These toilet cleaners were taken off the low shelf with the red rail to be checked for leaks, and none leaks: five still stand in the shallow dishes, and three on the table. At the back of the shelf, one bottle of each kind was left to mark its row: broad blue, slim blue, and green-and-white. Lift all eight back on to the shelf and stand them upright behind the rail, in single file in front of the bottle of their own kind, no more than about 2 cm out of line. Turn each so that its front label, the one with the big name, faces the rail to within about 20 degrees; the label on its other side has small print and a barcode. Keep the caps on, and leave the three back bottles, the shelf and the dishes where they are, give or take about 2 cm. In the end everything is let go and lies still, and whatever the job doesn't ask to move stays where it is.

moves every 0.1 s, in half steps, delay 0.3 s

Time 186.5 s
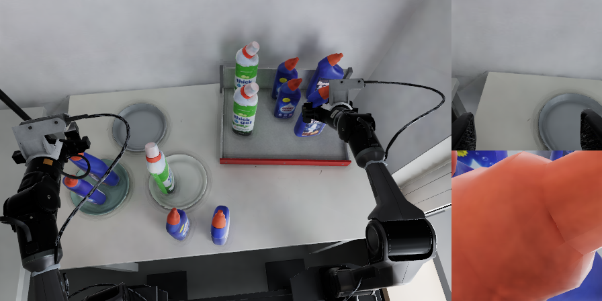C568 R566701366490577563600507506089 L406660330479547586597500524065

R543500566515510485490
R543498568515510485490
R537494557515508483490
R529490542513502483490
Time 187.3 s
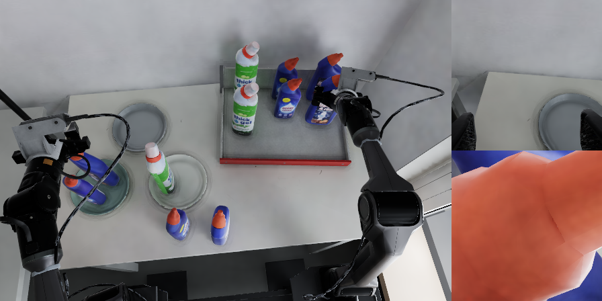C568 R577707379504578563599507485089 L406660330479547586597500524065

R514482525513492483490
R514482523513494483490
R511484519511494487490
R507494513507496491490
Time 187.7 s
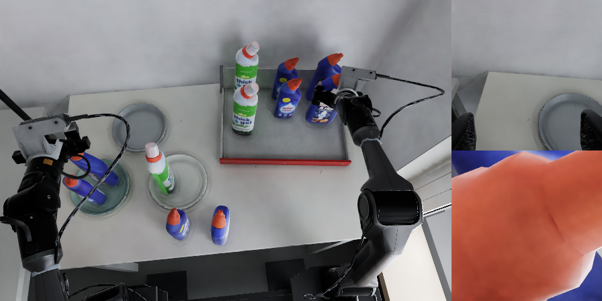C568 R577706379504577563599506485089 L406660330479547586597500524065

R502506506
R500516502
R500522500
R498526498
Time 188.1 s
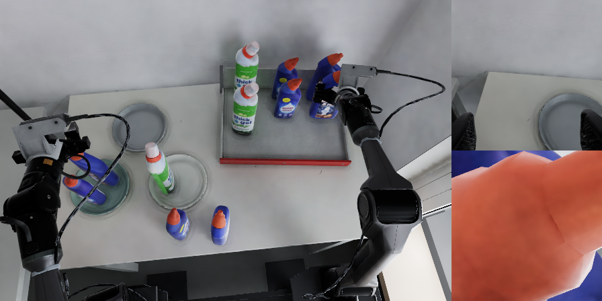C568 R579705382507574567599501488089 L406660330479547586597500524065

R498526496
R498526496498500502490
R498524496
R498518496
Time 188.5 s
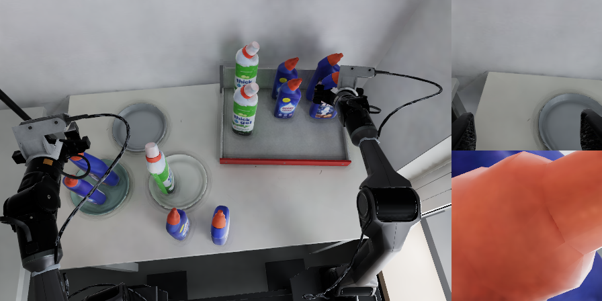C568 R579707383507573568599500489089 L406660330479547586597500524065

R498514494
R498514494
R499514492
R501514492
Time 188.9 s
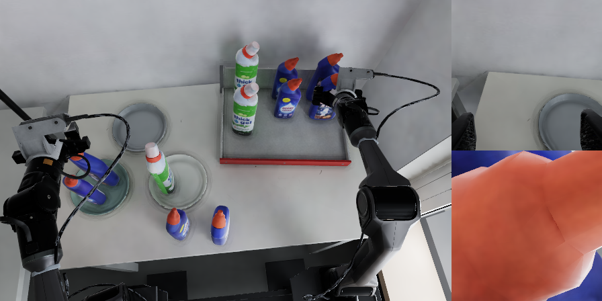C568 R579709383507573568599501489089 L406660330479547586597500524065

R501514492
R501514492
R501512492
R500512494
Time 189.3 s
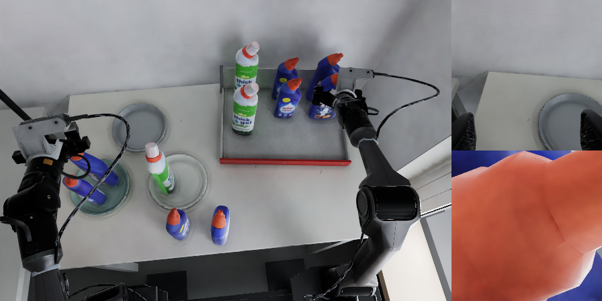C568 R579709383507573568599501489089 L406660330479547586597500524065

R498512494494502502490
R498512494
R500510494
R498510494
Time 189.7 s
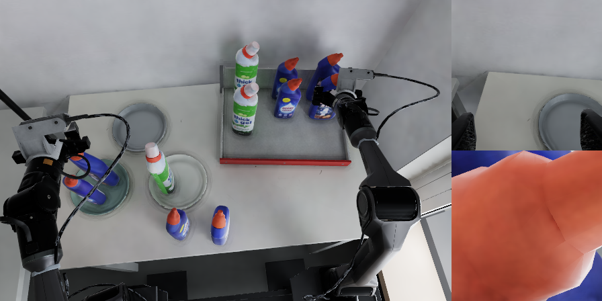C568 R579709383507572569599501489089 L406660330479547586597500524065

R498510494
R500510494
R500510494
R500508496
R500508496
R500508496
R498508498
R498508498
R500506498
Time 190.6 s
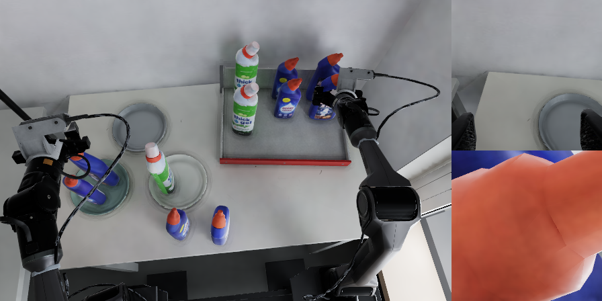C568 R579709383507573568599501489089 L406660330479547586597500524065

R500506498
R500506498
R500506498
R500506498
R500506498498500500514
R500506498498500500505
R500506498
hold
R500498506
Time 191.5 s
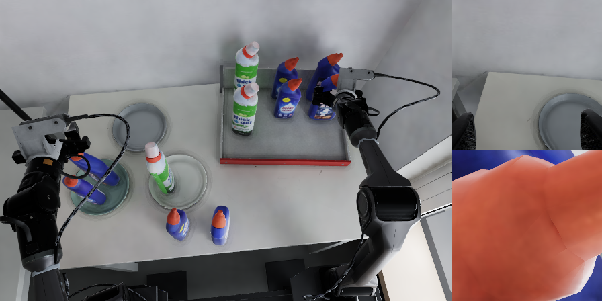C568 R579709383507573568599501489089 L406660330479547586597500524065

R498498506
R498488504
R498476504
R496460506
R492444503
R486436499
R481432492
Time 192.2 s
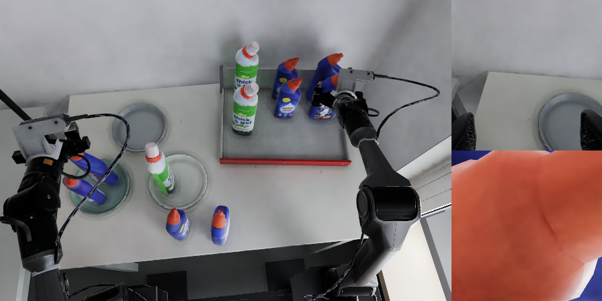C568 R579710382507575566599501488093 L406660330479547586597500524065

R480438478
R481446464
R482462446
R487480433
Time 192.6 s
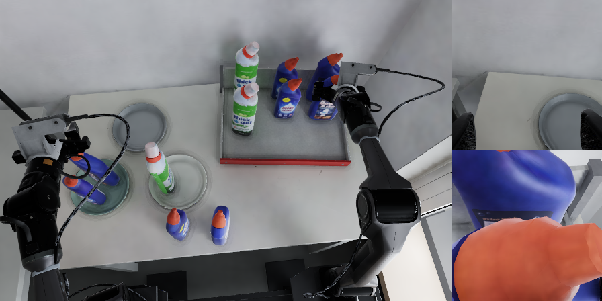C568 R577703382507575566599501487093 L406660330479547586597500524065

R473492434500488496500
R456494444500478494500
R435492455500466494500
R421492459500460494500
